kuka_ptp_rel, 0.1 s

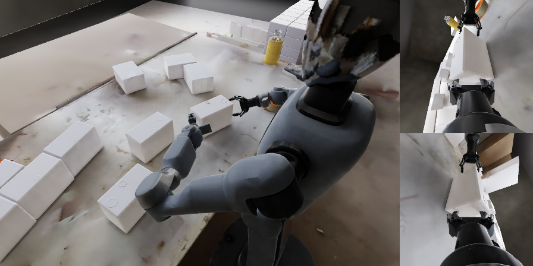R joints -94 40 43 89 -24 32 -17, 456 -424 85, 81 42 -41, 52 -16 84, 83. L joints 15 -69 57 -84 10 17 12, 531 -212 90, 46 -73 -50, -56 19 -81, 81. Camera -26 521 948, 41 -57 -72, -81 -59 1

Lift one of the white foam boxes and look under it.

R: PTP_REL {A1 -0.31, A2 -0.72, A3 -0.38, A4 0.11, A5 0.33, A6 -0.27, A7 0.56}
R: GRIP(81.2)
L: PTP_REL {A1 -0.04, A2 -0.03, A3 -0.02, A4 0.08, A5 -0.03, A6 -0.07, A7 0.05}
